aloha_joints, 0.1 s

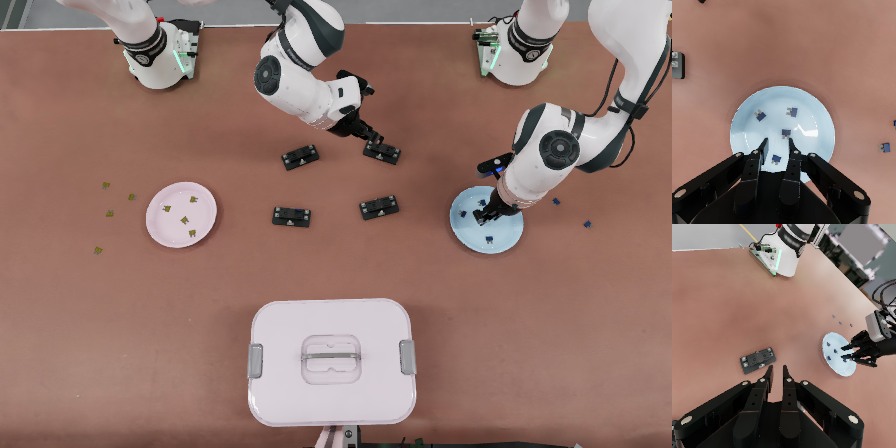R joints 27 28 35 -117 46 166 -127, 317 99 144, -12 61 -78, 68 63 38, 18. L joints 2 20 -17 -135 9 153 136, 489 383 43, -2 -3 -100, -38 93 -2, 35. Camera 869 28 1034, -35 -3 -94, -1 100 -2
[0.039, 0.345, -0.300, -2.352, 0.161, 2.673, 2.366, 0.40, 0.474, 0.493, 0.613, -2.042, 0.805, 2.889, -2.213, 0.21]

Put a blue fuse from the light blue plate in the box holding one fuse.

[0.012, 0.316, -0.266, -2.396, 0.227, 2.702, 2.335, 0.39, 0.477, 0.474, 0.607, -2.054, 0.799, 2.880, -2.197, 0.21]
